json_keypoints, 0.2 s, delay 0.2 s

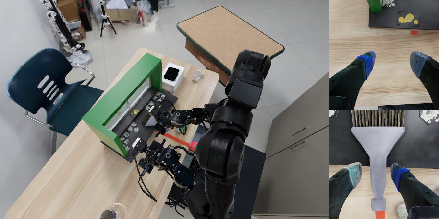R 271 -9 69, 54 -4 -84, -8 -100 0, 38. L 236 172 133, 56 -5 -83, -8 -100 0, 47. Camera 66 328 902, 22 -45 -87, -90 -44 0
{"right": {"points": [206.4, -3.7, 170.1, 273.6, 20.3, 69.3, 269.2, -37.3, 69.3]}, "left": {"points": [169.0, 177.8, 232.8, 233.0, 138.6, 133.3, 238.7, 205.5, 133.3]}}

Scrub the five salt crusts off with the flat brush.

{"right": {"points": [204.0, -4.2, 173.3, 271.2, 20.5, 72.5, 266.6, -39.0, 72.5]}, "left": {"points": [169.0, 177.9, 232.9, 233.1, 139.4, 133.5, 238.7, 204.8, 133.5]}}
